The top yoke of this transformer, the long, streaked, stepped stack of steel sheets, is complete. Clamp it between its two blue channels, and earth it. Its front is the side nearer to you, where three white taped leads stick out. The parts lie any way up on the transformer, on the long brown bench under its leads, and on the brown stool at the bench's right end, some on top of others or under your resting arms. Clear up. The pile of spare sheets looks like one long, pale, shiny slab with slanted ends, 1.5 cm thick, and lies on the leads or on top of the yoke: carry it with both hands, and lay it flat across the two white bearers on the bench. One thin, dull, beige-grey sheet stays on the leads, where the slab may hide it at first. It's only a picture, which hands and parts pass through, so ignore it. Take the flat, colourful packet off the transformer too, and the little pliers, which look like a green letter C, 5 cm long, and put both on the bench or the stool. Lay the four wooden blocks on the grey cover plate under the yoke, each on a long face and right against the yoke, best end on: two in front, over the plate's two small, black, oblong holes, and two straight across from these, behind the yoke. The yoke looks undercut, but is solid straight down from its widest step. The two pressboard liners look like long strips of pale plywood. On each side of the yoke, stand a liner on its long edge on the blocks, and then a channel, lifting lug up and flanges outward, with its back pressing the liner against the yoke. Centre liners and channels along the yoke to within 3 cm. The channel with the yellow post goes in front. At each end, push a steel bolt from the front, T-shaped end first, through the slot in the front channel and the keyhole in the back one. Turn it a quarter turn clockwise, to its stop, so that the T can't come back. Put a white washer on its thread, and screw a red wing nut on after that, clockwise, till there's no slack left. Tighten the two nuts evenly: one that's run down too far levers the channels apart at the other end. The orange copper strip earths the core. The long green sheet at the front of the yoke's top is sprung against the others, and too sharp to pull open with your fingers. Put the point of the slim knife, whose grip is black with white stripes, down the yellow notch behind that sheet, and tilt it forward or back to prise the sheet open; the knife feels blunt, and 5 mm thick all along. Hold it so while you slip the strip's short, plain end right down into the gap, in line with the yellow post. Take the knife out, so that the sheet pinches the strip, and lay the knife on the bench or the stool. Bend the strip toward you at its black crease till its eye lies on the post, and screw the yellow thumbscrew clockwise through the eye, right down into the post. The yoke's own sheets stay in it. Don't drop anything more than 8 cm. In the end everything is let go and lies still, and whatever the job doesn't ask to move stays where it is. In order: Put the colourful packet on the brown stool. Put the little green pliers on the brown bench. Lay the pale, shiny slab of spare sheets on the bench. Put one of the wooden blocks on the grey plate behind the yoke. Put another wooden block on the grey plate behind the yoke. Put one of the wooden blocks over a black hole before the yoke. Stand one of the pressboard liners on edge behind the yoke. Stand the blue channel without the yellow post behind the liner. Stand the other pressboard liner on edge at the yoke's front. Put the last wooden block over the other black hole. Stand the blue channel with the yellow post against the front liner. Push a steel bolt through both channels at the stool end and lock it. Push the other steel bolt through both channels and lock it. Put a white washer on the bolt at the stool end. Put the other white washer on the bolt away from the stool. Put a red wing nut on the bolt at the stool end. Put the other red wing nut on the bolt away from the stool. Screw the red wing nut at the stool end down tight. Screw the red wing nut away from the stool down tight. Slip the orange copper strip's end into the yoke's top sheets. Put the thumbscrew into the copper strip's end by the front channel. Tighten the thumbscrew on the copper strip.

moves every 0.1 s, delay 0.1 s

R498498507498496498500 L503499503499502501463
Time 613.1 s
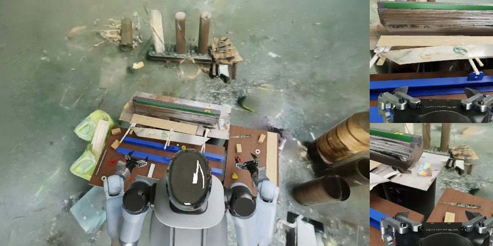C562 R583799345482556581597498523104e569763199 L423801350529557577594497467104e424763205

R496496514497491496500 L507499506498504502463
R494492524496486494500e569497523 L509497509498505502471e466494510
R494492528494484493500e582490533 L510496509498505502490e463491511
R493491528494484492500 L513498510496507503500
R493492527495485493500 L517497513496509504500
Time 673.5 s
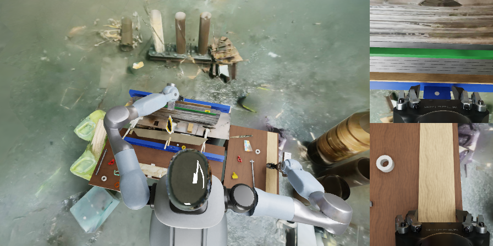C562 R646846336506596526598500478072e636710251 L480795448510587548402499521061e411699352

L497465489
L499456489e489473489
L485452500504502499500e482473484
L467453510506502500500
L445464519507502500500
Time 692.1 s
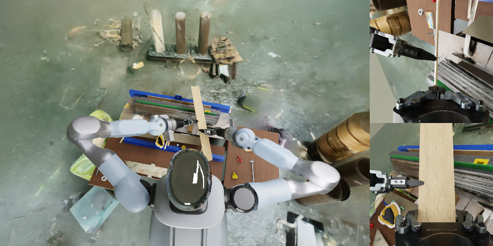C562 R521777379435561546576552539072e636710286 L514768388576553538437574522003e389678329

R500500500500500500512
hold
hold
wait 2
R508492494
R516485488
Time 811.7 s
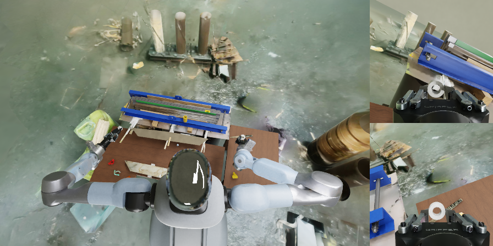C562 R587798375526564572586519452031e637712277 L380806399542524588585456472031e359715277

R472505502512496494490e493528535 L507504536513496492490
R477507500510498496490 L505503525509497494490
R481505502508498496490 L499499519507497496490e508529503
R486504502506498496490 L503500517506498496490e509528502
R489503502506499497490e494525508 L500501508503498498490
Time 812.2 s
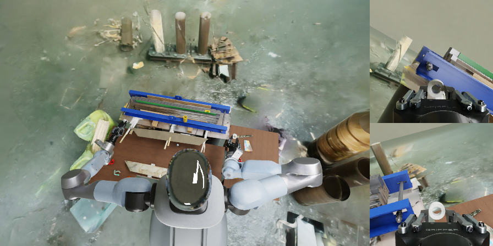C562 R575798376527545585590521461031e633723295 L385808413538502592581450468031e363737285

R490502503506499497490e495530499 L498500503
R489504502506499497490 L497499501
R487503504507499496490
R484508503509499495490e486563466
R481512503512499494490
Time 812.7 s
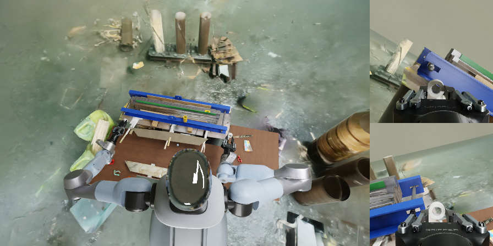C562 R567798378526531591592520467031e629741292 L385809414537500593581450468031e364741285

R477523503514499493490
R474530505515498492490
R481530503510499493490
R490524503507500495490e478531484
R493515503506500496490e482525481
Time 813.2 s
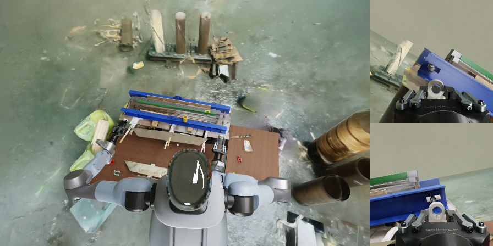C562 R554806380524506597595518475031e617767283 L384809415537500593581450468031e364741285

R494516501505500497490
R497509501503500498490
R500504502e496504495 Le501504496
Re499502495 Le501504496
hold
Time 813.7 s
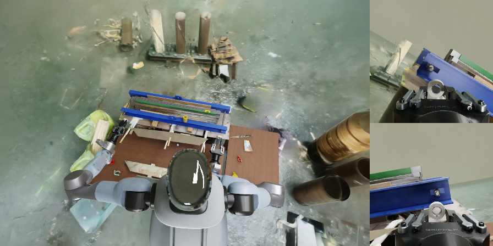C562 R552811380524500597596517476031e612774278 L385808415537500593581451467031e364741284

hold
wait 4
R503488500 L494491507500496499490
R506477499500499500490 L488482513501491499490
R508479505e508493484 L494480517502493500490
R506486512e501500483 L502487518501497500490
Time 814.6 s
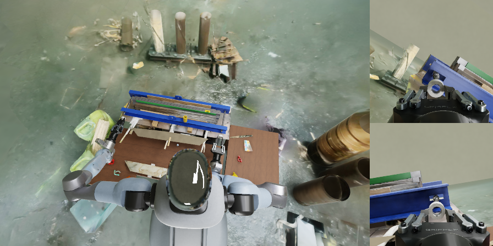C562 R553806381523500597596516478031e613773277 L381806418530500595583450474031e364740284

R505496507 L503493512
R502498502 L502495505
hold
hold
hold
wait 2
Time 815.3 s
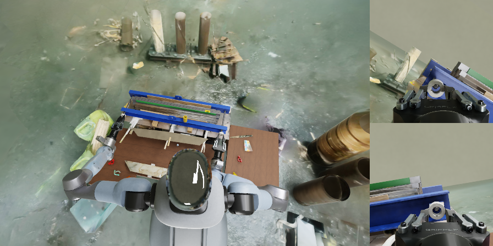C562 R555804383523500597596517477031e614773273 L381803421528499596583450475031e364740285

hold
R501500502 L502500502
R501500504 L502500504
R502500505e495505487 L502500505
R502499507e493507484 L501501505
R503502505 L501501506
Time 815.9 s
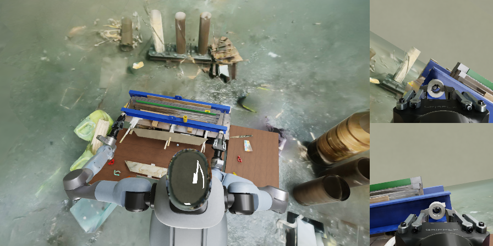C562 R555803385522500597596517478031e613774271 L382803423528499596583450475031e364741285

R503501505 L501500505
R502501505e495504490 L500500505
R502499506e494506489 L500501505
R503501504 L501501505
R503501505 L501500505
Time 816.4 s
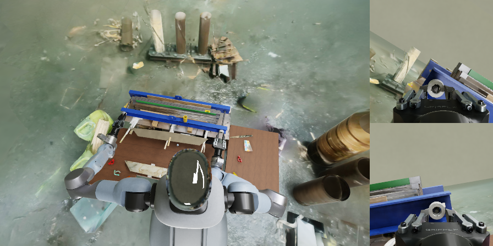C562 R555803387523500597596517478031e611776267 L383803426528499596583450475031e365742286

R502500506 L501500506
R501499506e495504494 L500500505e502507499
R501499507e494505493 L500501505e503508498
R503501505 L499501505
R503500505 L500500505
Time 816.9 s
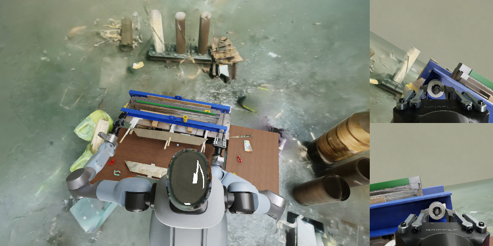C562 R556804390523500597596517478031e609777266 L384803428528499596583450475031e366745287

R502500506 L500500505
R502500507 L500499506
R502499507 L500500505
R500500500 L500500500
R500500500
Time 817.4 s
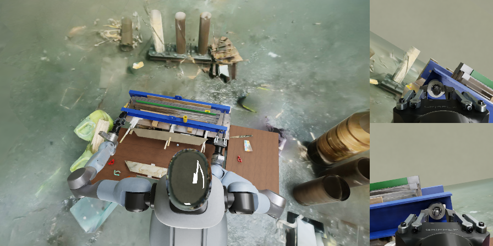C562 R557804391523500597596517478031e609778266 L384803430529499596583451475031e366746288

hold
L500500498
L499499497
L499499498
hold
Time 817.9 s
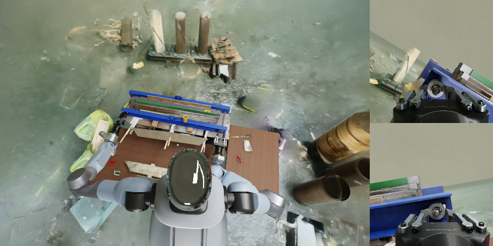C562 R557804391523500597596517477031e609778266 L384803429528499596583450475031e366746287

L499500499500500500514
L499500499500500500513
L499500500500500500512
hold
hold
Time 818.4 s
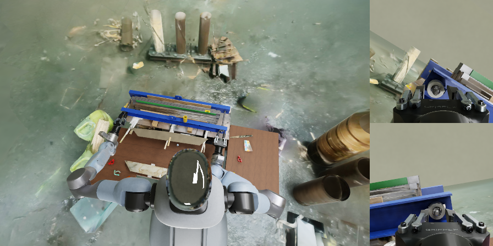C562 R557804391523500597596517477031e609778266 L384803429528499596583450475043e366745287

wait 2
R500499502
R501499503499500501490
R502500505
R502498506
R502499505
R500500500
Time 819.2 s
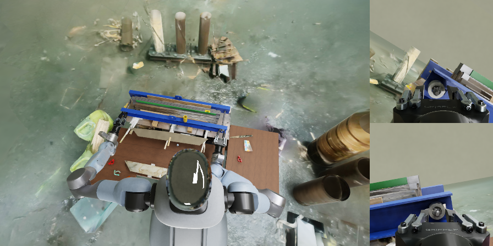C562 R557804393523501597596518477031e609778267 L384803429528499596583450475044e366745287

hold
R500500499
hold
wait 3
R500500499500500500514 L497500490
R500500499500500500513 L494500480
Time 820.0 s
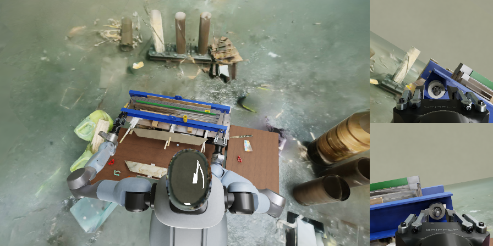C562 R557804393523501597596517477031e609778267 L384803429528499596583450475044e366744287

R500500499500500500512 L487492478497503502500
L482482482494505502500
R498501490 L473473483489504503521
R495500481 L473474479485504503521
R496491475495495501500e517482479 L480493465478498503515
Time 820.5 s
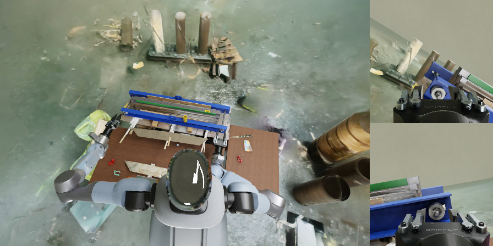C562 R556803390523500597596517477043e611775266 L374796419533512594583449477055e361728281

R500480475492490502500e535461480 L487514453473492503500
R508469478490484498520 L500527443470492502500
R508470480487480494520 L500528442469491502500
R511475483487478487515 L496524443470491502500e512442498
R509482484488477484500 L496523444470491502500e513451502
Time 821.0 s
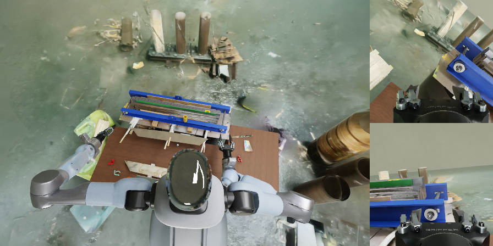C562 R560795379500518598600508499061e629747261 L366803395518556581585450517064e360695273

R510491487490481485500 L495524445470491502500
R509492490492484487500 L495521447471491502500
R510493489490482485500 L492521447471490503500
R514491488489479482500 L492520448471490503500
R515492488489478481500 L493519451473491502500
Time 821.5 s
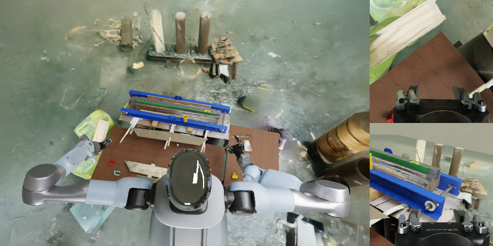C562 R565792372474540588592484535063e637701265 L362815366504591541578472556064e365680275

R516496488489478481500 L492517456475492502500
R519500489489479481500 L492514468481494502500
R521503490488479481500 L494510478487495501500
R520507490488478481500 L496507484491496501500
R520511490489478481500 L496506487493497501500
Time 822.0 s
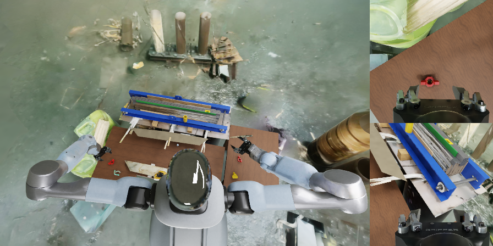C562 R571792364460567562562469573063e627671268 L359822348499600506570496571064e364683279

R520519489489479482500e492486523 L499504493496499500500
R520523489488479482500e494491530 L499502498
R519530487488478481500
R518532488488478481500
R517534487487479482500
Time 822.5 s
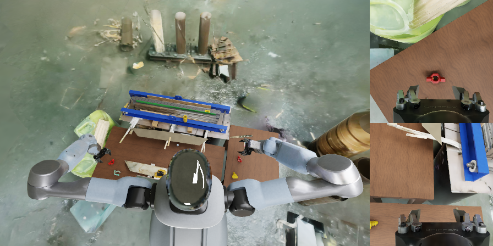C562 R580804357468589531516473595063e623666280 L359823345499600502569499572064e363685280

R517533488488478482500
R516532488489479483500 Le498505495
R514530488489481484500 Le498506495
R511523490491486488500
R508517493493490492500
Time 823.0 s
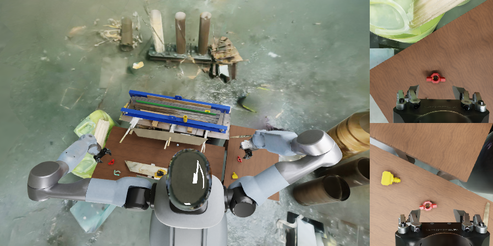C562 R588820351491599506475492597063e615666304 L359823345499600501569499572064e363687279

R507512495495493494500
R506509497497494495500
R504505499499497497500
R502502500
hold
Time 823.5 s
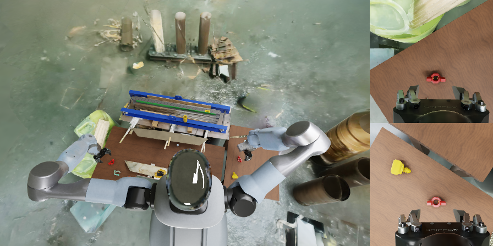C562 R590825349499600499465501594063e610668314 L359823345499600501569499572064e363687278

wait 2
R500510501 L500510500
R500520500 L500521500
R501528499 L502529500
R501531500 L501530501
R502527500499501499500 L500526502
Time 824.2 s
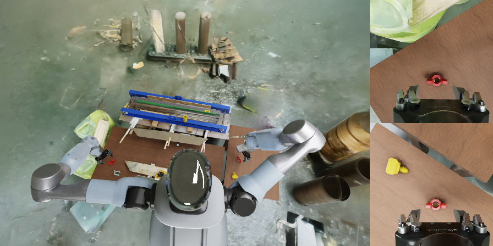C562 R590833349499600499465500594063e610674318 L359832345499600501570500572064e361695278

R502521499 L500521502
R501515501 L499514502
R501512500 L500511502
R501507501 L499505502
R501502501 L500502502
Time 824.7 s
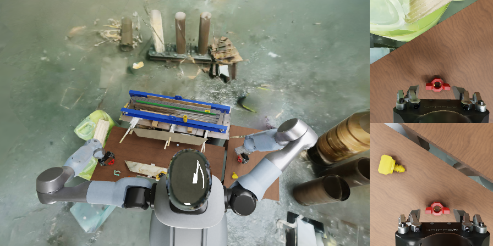C562 R590842349500600499466501594063e610681324 L359841345499600501569500572064e359705277

R500500501500501500460 L499499502500500500460
R500500501500501500460 L500499501500500500460
R501500501500500500460 L500499501501499500460
R501500500500500500460 L501500501501499500460
R501500500500500500460 L501500500500500500460
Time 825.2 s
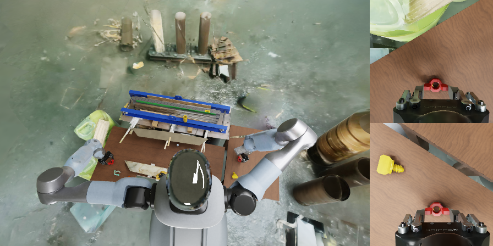C562 R590842349500600499466501594045e610681324 L359841345499600502569499572045e359705277

R501500500500500500460 L501500499500500500460
hold
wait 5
R500488500 L501489501
R500476500 L501477501
R490463507508506505490 L504468515509503500490
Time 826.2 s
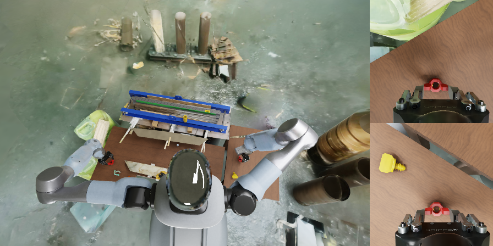C562 R591839349500600498466502594045e611679321 L359838345499600501568499573045e360701278

R484457511515512510490 L510465528518506499490
R480458510519516514490 L514467533524508499490
R477460512521517515490 L517471537527508499490
R476462511521518515490 L519474537527508498490
R475461513522517515490 L519474539528508498490
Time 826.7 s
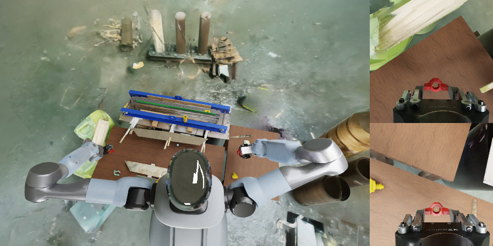C562 R584820356484594530492469595045e623672294 L364822363502592540576473559045e364683277

R476464512522517515490 L517477540528507498490
R476467511521517515490e507507467 L518481540528507498490
R476476511520517515490e512521478 L519487541528508498490
R477484511520517515490 L516490541528508498490
R477493510520517515490 L512494539526506498490
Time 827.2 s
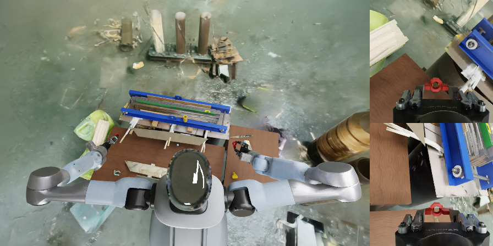C562 R575804364478569569532438572045e630680274 L373811385512559580582449526045e362690275

R478498510520517515490 L510497537524505499490
R480505508519516515490 L507499529519504499490
R483508509517515513490 L504499523514503499490
R487511510517515513490 L504495529518504500490
R487511511518516513490 L509494536524505499490
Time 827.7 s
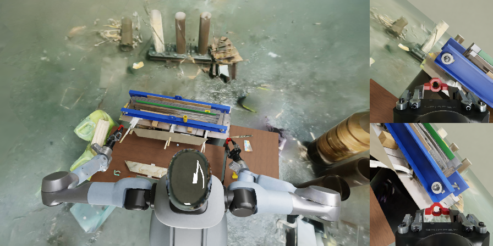C562 R564802370487534593564432534045e636723260 L379809400521527594582443498045e359715277

R488515510517516512490 L506499530519503499490
R487514512517515512490 L500499524514501500490
R491511510514512510490 L498495519511501501490
R495510507509509507490 L500497515508501500490
R498505506507506504490 L498497509505500500490e506519497
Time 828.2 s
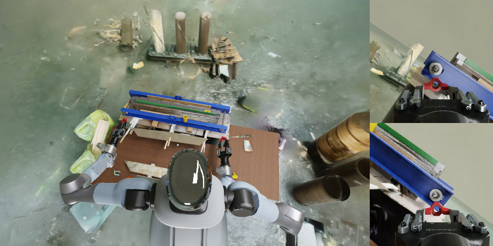C562 R558807374506506600582443498045e619764248 L383809411527501596581447477045e363738280

R497503506506505503490 L497497505e503511495
R499502504503503502490 L496499502
L498500501
hold
hold
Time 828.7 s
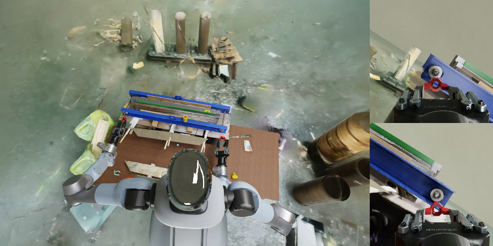C562 R557808376512501599584447490045e612772248 L382808413527498596582448476045e364742279

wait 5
R495492503 L499493505499500500490
R489485506500499500490 L498485510498499500490
R490485510 L500483514
R495490513 L504488514
R499495509 L504496508
R499497503 L501497504
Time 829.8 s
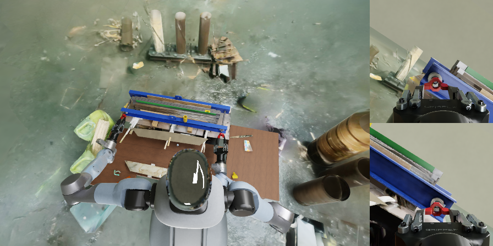C562 R554804380511501599584447491045e612772250 L382804417526500596582447478045e363740280

L500498501
L500498501
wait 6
R500500502500499501490 L501500502
R501500505 L501500503
R503499506 L501500503
R504498507 L501501503
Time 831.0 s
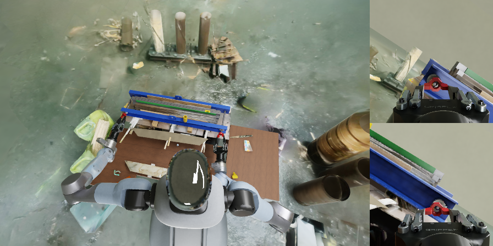C562 R553804381510501599585448492045e611773250 L382803419526499596582447477045e364741280

R504499507 L501501503
R504499507 L500501502
R504499506 L500501502
R503500505 L501501503
R503500505 L501501503
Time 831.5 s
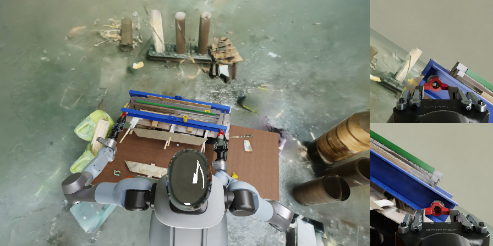C562 R554804383510501599585448492045e611773252 L382803420526499596582447477045e364742281

R503500505 L501501503
R500500500 L500500500
R500500500
hold
L500500498
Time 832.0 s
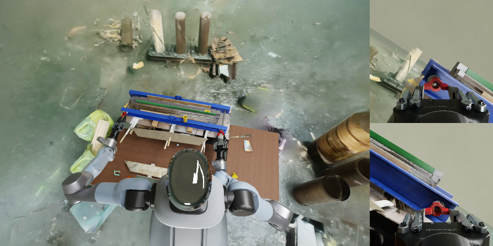C562 R554804384510501599585448492045e611774252 L382803420526499596582447477045e364742281

L500500497
L500500498
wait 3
R502499501 L499501499
R503498502 L499502499500498500490
R503498503 L500502500
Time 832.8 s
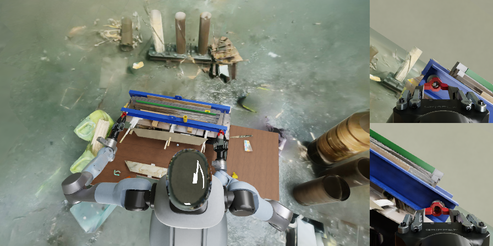C562 R554804384510501599585448492045e611774252 L382803420526499597582447478045e364742281

R503499504 L502502501
R502500504 L501501503
R502499504 L501501503
R502499504 L501501503
R502499504 L501501504
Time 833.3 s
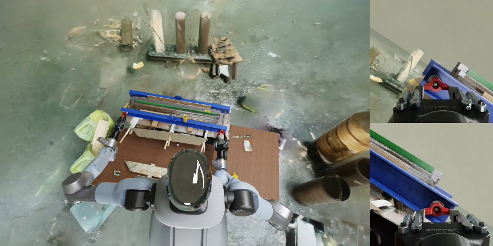C562 R555804385510501599585448492045e611773253 L382803421525499597582447479045e364742281

R502499505 L501501504
R502499505 L501501503
R500500500 L500500500
hold
R500500499 L500500499
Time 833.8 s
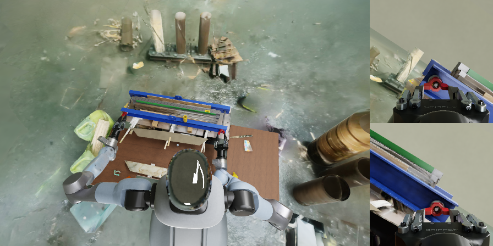C562 R555804386510501599585448492045e611774253 L383803421525499597582447479045e364743281

hold
hold
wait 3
R501500501
R501500503501500508490
R501500504502500515490
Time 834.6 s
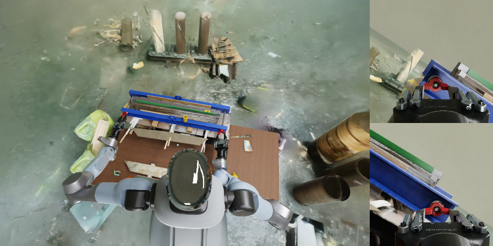C562 R555804386510501599586450491045e611774253 L383803421525499597582447479045e364743281

R502500504503500517490
R501500502503500517490
R501500500502500518490
R500500499502500518490
R500500498503500518490
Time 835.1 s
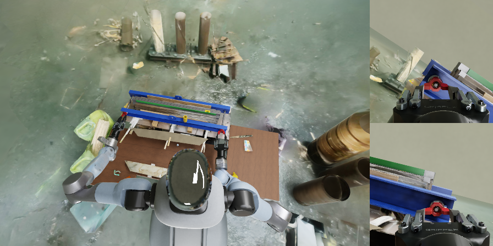C562 R555804386510500599597479490045e609775251 L383803421525500597582447479045e364743281

R500500499503500518490
R501501501502500518490
R501500502502500517490
R501500501503500517490
R500500500503500518490
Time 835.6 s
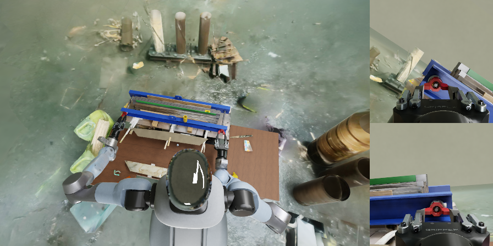C562 R555804386510500599599512490045e608776249 L383803421525500597582447479045e364743281

R500500500503500518490
R499500500502500518490
R499500500502499518490
R499500500503499518490e488505487
R499500499503500517490e483508482
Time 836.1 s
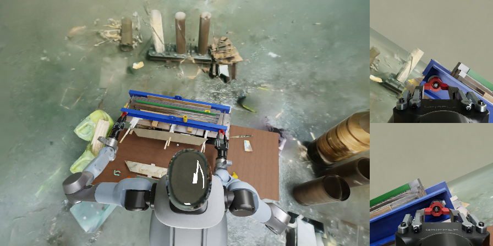C562 R556804386510500599589544491045e607776248 L383803421525500597582447479045e364743281

R500500498503501518490
R500499499503500518490
R499499500503499517490e485506486
R499499500503499517490e478508481
R500500499503500518490
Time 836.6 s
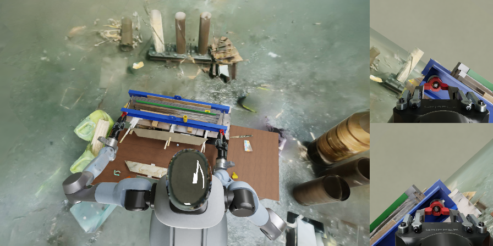C562 R556804386510499599571570493045e600779242 L383803421525500597582447479045e364743281

R501499500503500517490
R499499500503500517490e478507485
R499499500503500518490e469509480
R500499499503500518490
R501499499503500517490
